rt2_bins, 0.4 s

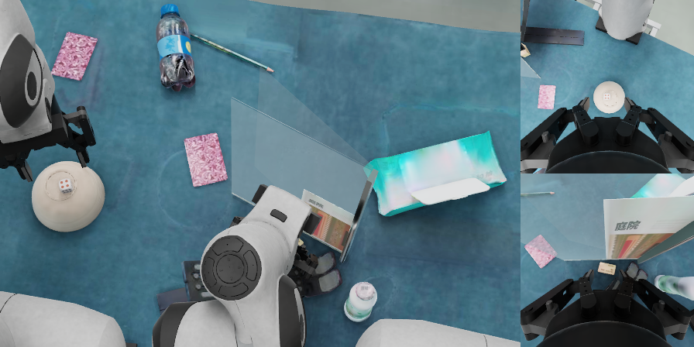R 222 -39 52, 37 -17 -91, -44 -90 -1, 52. L 287 300 127, -27 -10 -96, -36 93 1, 71. Camera -113 -34 1219, 35 3 -93, 8 -100 0

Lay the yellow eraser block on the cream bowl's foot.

0 132 126 118 128 128 128 100 128 128 113 128 129 131 112
